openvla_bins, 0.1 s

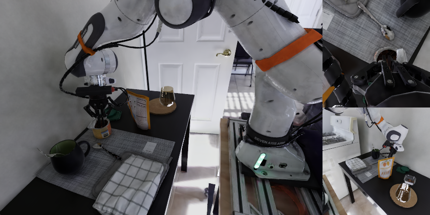R -277 68 774, 4 96 26, -99 8 -13, 13. Camera 534, -4 -84 -54

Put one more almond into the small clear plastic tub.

128 129 128 128 128 128 37
